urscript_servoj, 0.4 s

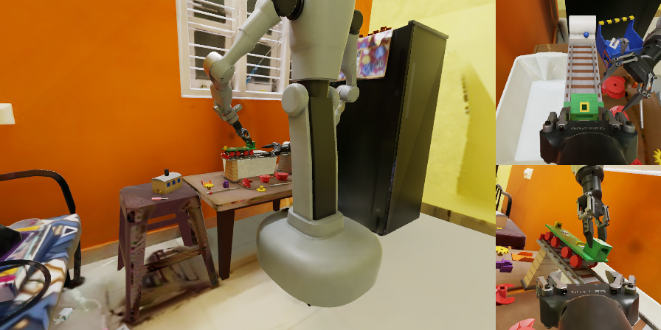R joints -59 70 -53 52 -5 33 39, 325 50 183, 72 67 -17, 67 -62 41, 79. L joints 46 -51 20 -74 -1 5 56, 394 93 225, -3 -62 -78, -100 3 1, 48. Camera -814 885 450, 81 -53 -25, -54 -84 1
servoj([-1.0337, 1.2185, -0.9218, 0.9155, -0.0949, 0.5752, 0.6745]) # right
rq_move(57) # right
servoj([0.8011, -0.8919, 0.3491, -1.2830, -0.0195, 0.0905, 0.9826]) # left
rq_move(135) # left

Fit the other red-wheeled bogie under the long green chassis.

rq_move(55) # right
servoj([0.8011, -0.9038, 0.3553, -1.2656, -0.0132, 0.0841, 0.9773]) # left
rq_move(247) # left
